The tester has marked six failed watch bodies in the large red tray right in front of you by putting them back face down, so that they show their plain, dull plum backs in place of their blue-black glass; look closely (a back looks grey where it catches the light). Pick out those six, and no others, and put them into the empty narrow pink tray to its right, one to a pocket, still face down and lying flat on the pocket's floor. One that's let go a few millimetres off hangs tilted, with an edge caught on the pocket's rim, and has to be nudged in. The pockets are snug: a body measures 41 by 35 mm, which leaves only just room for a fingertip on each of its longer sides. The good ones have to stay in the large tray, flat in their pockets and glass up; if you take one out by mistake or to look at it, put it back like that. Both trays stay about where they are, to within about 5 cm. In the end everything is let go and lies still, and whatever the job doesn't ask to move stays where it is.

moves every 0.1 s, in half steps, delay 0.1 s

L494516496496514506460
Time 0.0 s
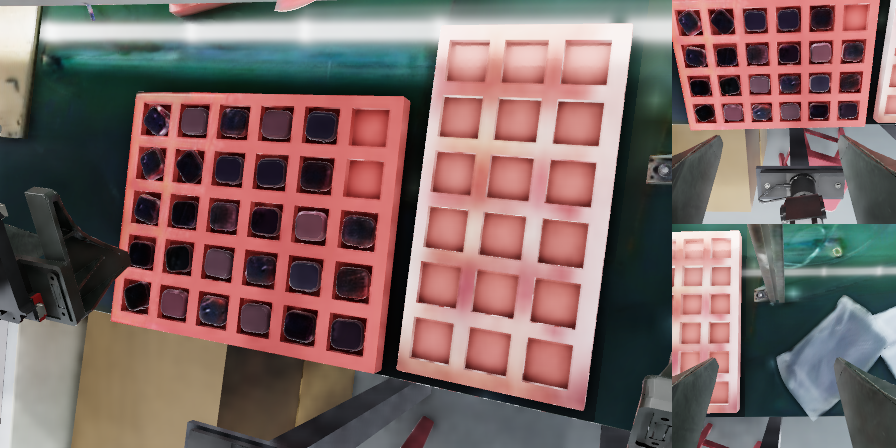C566 R522608238512557581599501484087 L399604254506588548599501485087

L488530495495526510460
L481546491493538515466
L475550490497544516488
L471550484499548516493
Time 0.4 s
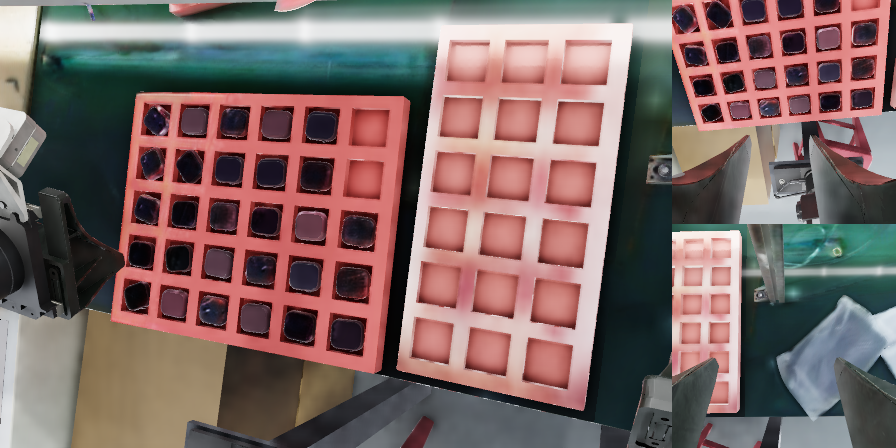C566 R522608238512557581599501484087 L397612253507591541597504474040

L471548482499550516500
L471546484501552516500
L473548486499552516500
L471550486499552516500
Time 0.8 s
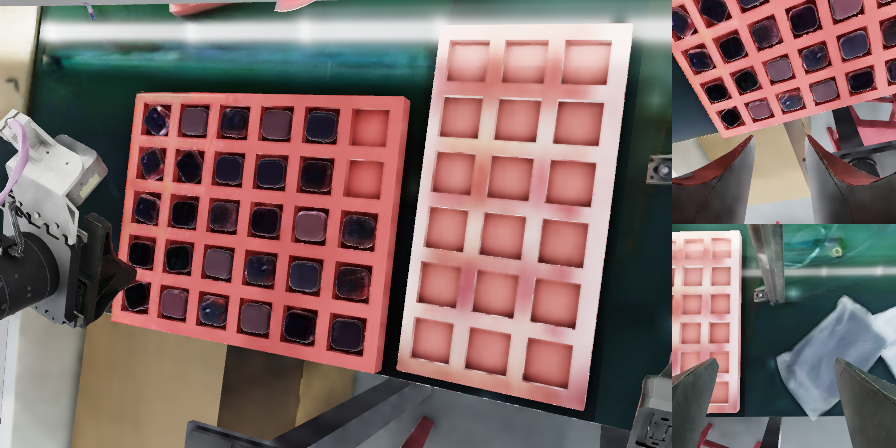C566 R522608238512557581599501484087 L392623250508594534588509453037

L471548486501552516500
L471548486501552516500
L471548488501552516500
L469550488499552516500
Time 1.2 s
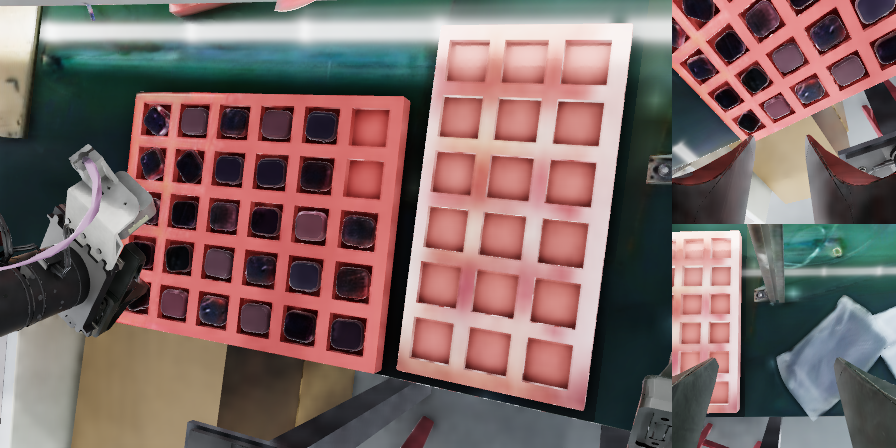C566 R522608238512557581599501484087 L388634247508596527573513432037

L467550488499550516500
L465550488499550516500
L465548488499550518500
L463548489499550520500
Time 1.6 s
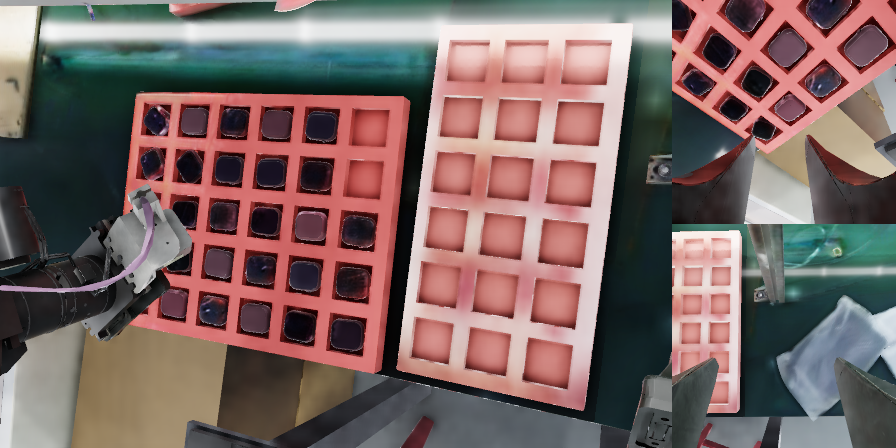C566 R522608238512557581599501484087 L383645245508598520554513417037

L461548489497550520500
L459548487497550520500
L459550487497550520500
L461548487497546518500
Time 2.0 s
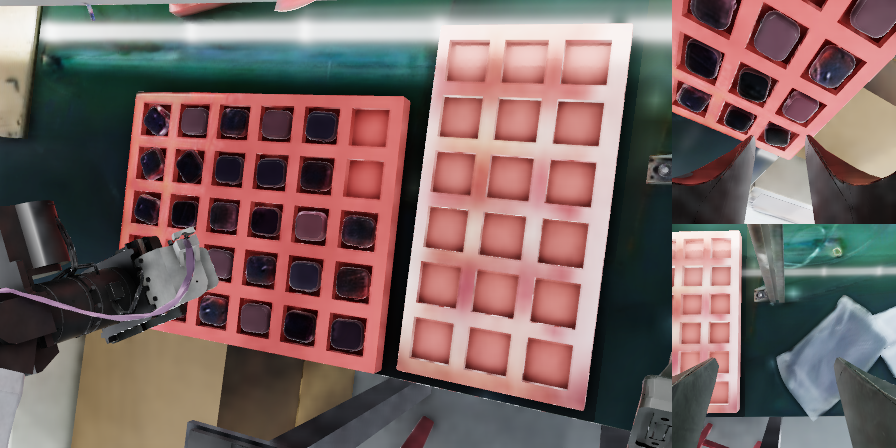C566 R522608238512557581599501484087 L378656242504599515531513406037

L463540489497542516500
L467530490497534514500
L476520496499526510500
L478516496499524510500
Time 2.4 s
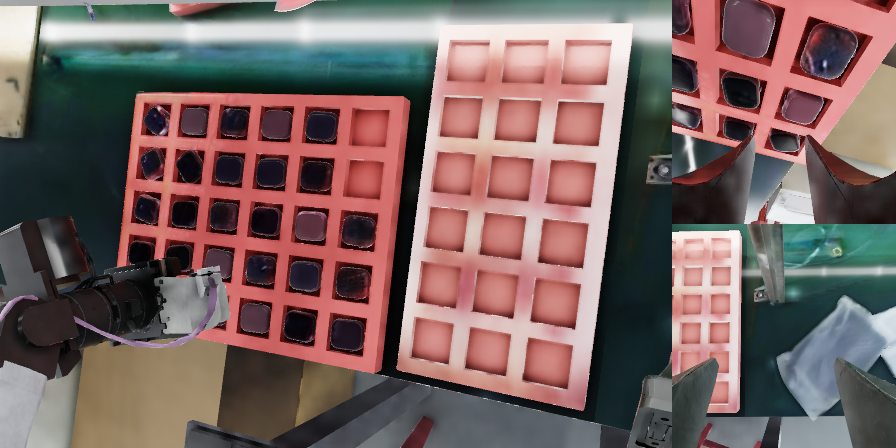C566 R522608238512557581599501484087 L374663240500599512512512401037

L480516495499524508500
L482516495497522508500
L484514497497522508500
L486512497497518508500
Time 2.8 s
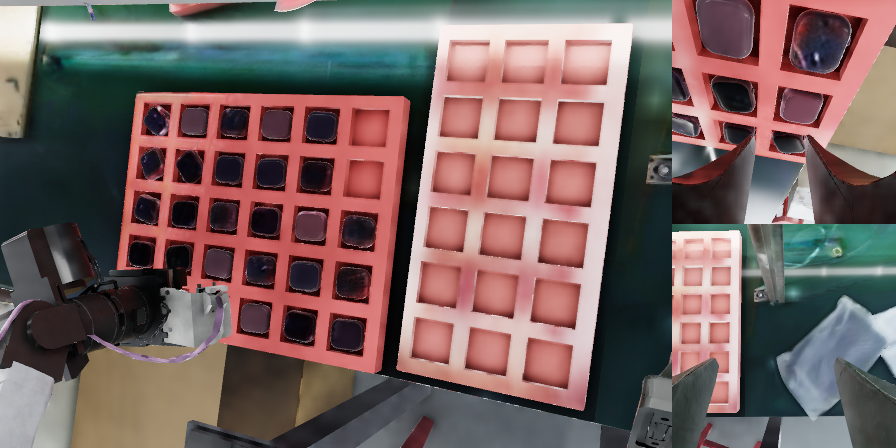C566 R522608238512557581599501484087 L371666239498599511500511401037

L486514495498514504500
L484514495498510504500
L486512495500506502500
L490508497
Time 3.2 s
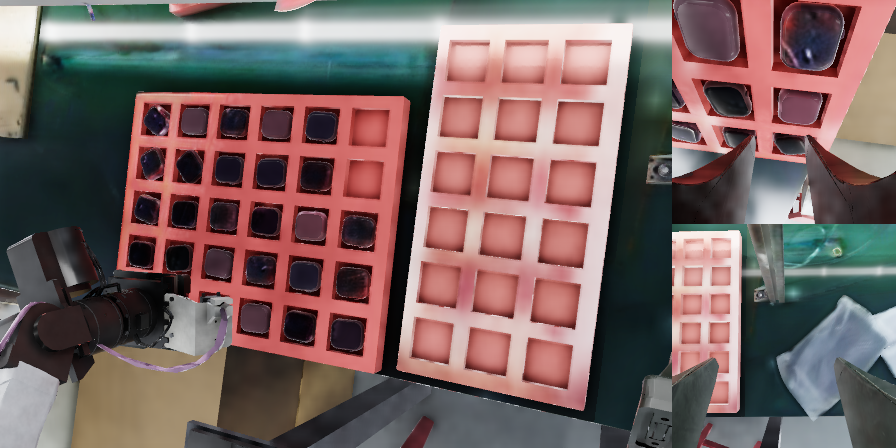C566 R522608238512557581599501484087 L370668238496599510493510401037

L492504499
L494500500
L494500500
L494500500
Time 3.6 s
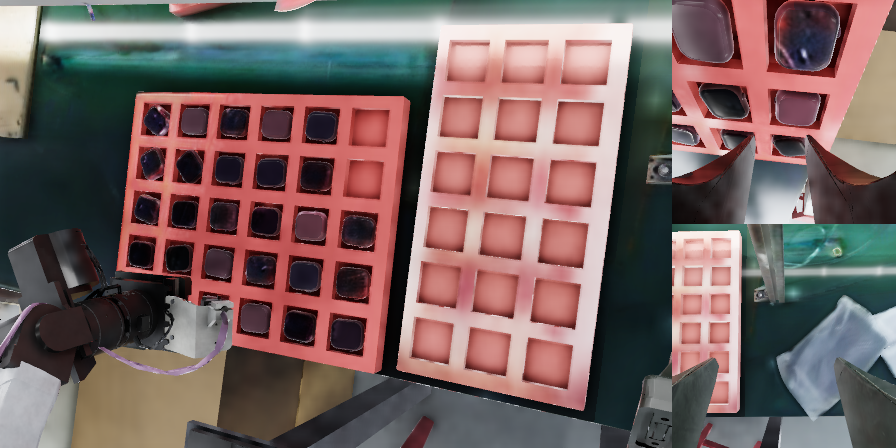C566 R522608238512557581599501484087 L369669238496599510491510401037

L494500500
L496500500
hold
hold
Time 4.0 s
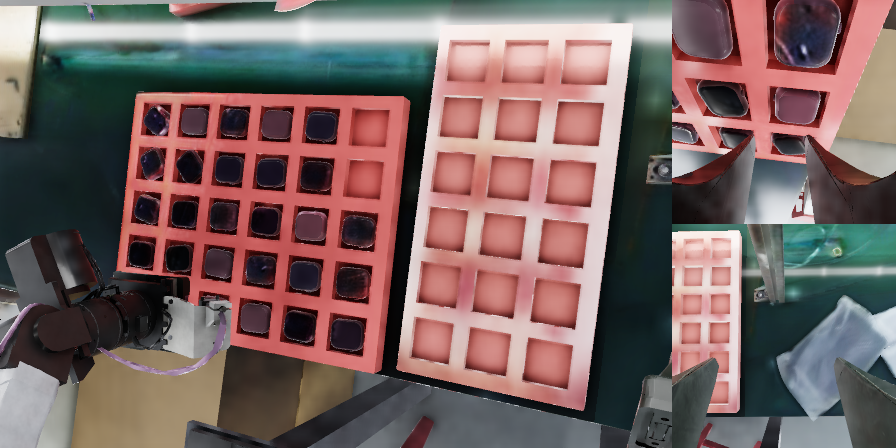C566 R522608238512557581599501484087 L369669238495599511491510401037

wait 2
L502508498496498498505
L502514496494498496505
L502514496494496496500
L502512496496498496500
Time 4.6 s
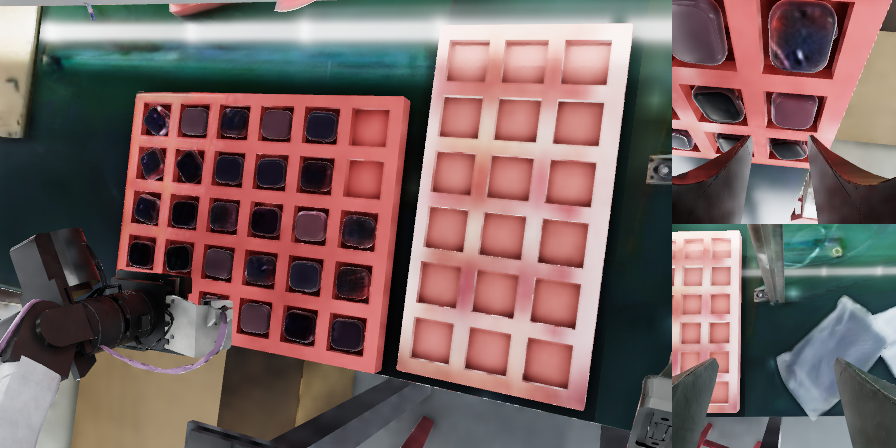C566 R522608238512557581599501484087 L369670237496600508492508401041

L504512496496498496500
L504514496494498496500
L504512496494498496500
L504508498
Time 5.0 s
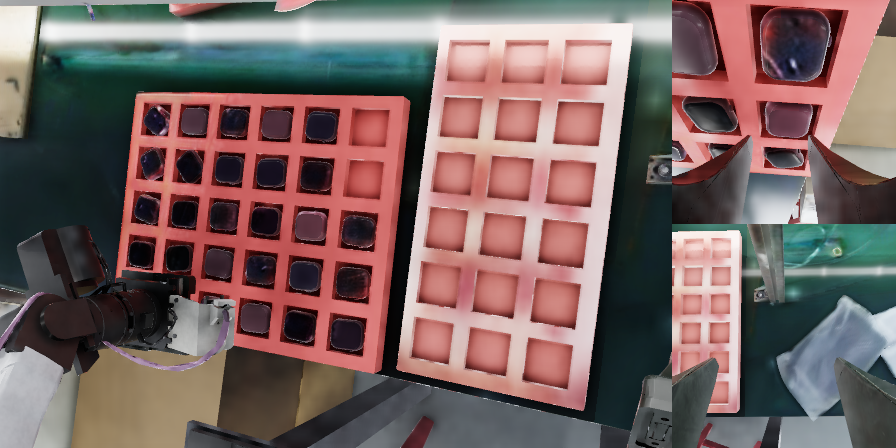C566 R522608238512557581599501484087 L369672236498600505492504400041

hold
hold
hold
L502498502500500500495
L502498502500500500495
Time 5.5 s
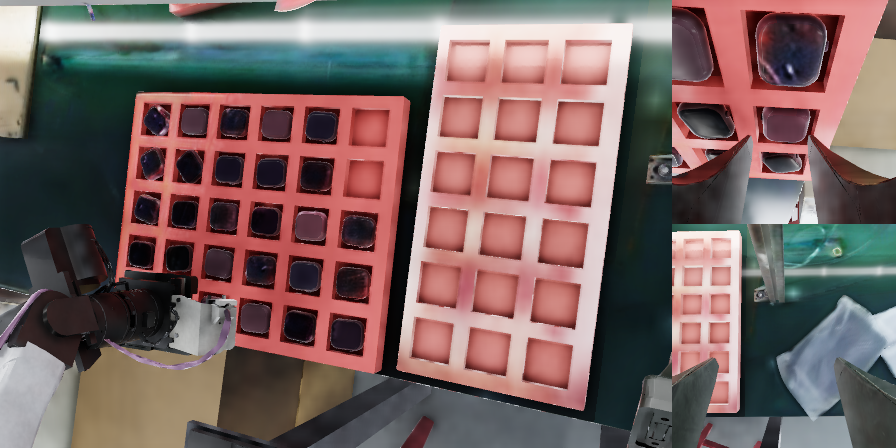C566 R522608238512557581599501484087 L369673236498600504492503400041

L502504500498500498500
L504510498496500498500
L504508498
L504510498496500498500
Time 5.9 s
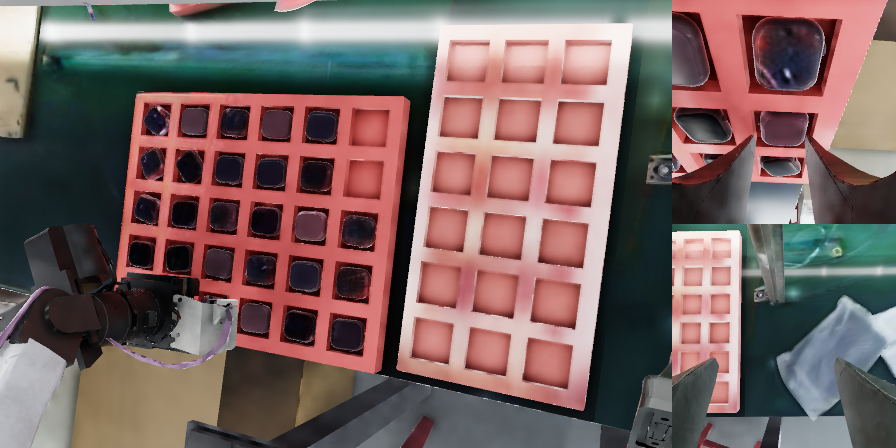C566 R522608238512557581599501484087 L369674236499600502492502400037

L504512496494500496500
L504514496494500496500
L504508498
L504504500
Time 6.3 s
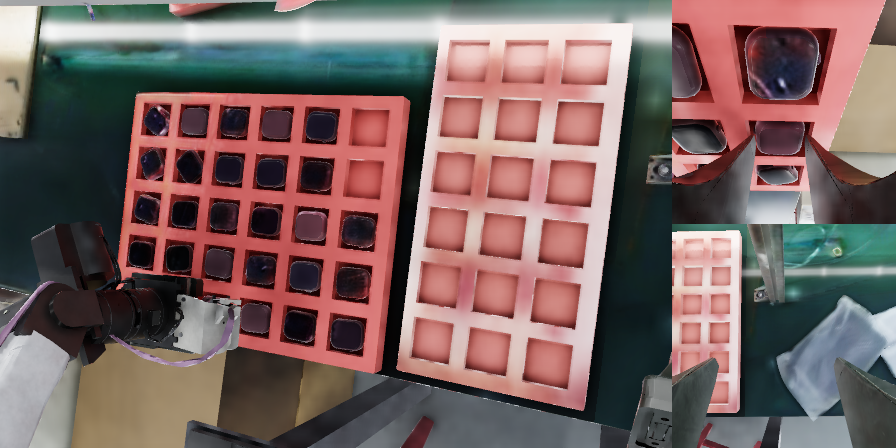C566 R522608238512557581599501484087 L369676235500600499492499400037

L502504500
L502504500
L504504500
L504504500
L502502500
L502502498
L502502500
hold
L504506500498506498500
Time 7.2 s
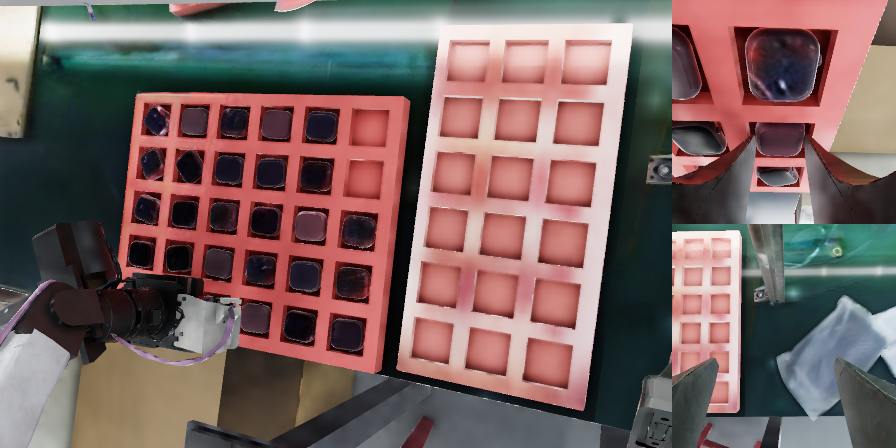C566 R522608238512557581599501484087 L369676235500600499492499400036

L504510498496510498500
L504510498496510498500
L504508498496510498500
L506506498496508498500
L504506498498508498500
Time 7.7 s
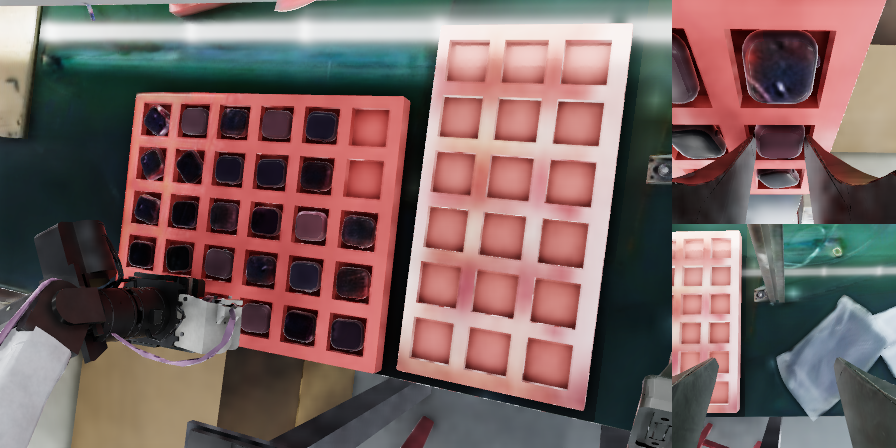C566 R522608238512557581599501484087 L369676235500600498491498400036

L504506500498506498500
L504504500498506498500
L504504500498506498500
L504504500498506498500
L504504500498506498489
L504504500498506498489
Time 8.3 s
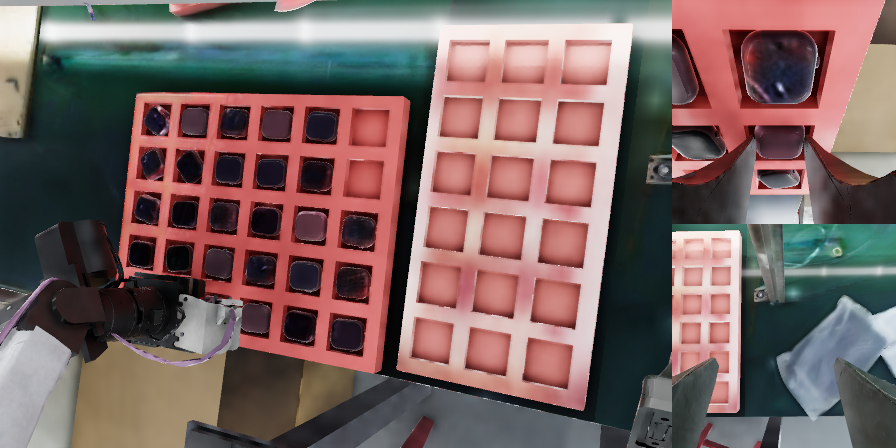C566 R522608238512557581599501484087 L369677235500600498490498401035

L504504500498506498490
L504504500498506498490
L504504500498506498490
L499478510510506503490
L495452520523506508490
L496438522523506508490
L495430520519506507490
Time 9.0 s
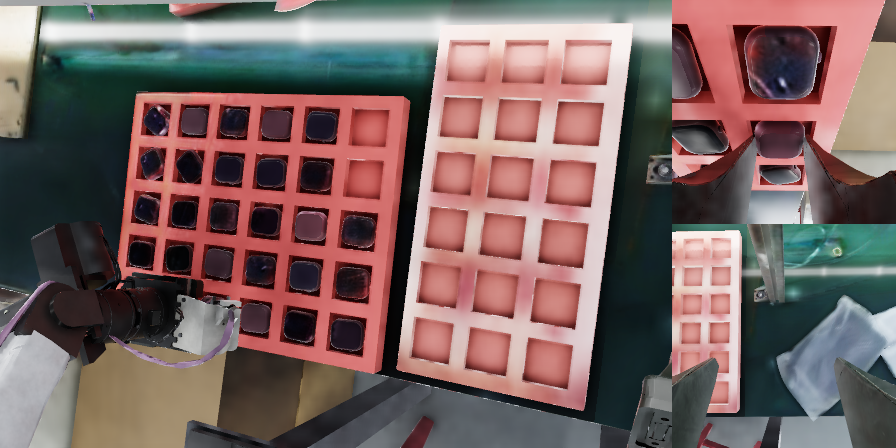C566 R522608238512557581599501484087 L369674236499600501490501401035

L519428513510504501490
L539418517510504501490
L563430518512504501490
L575450515514500501490
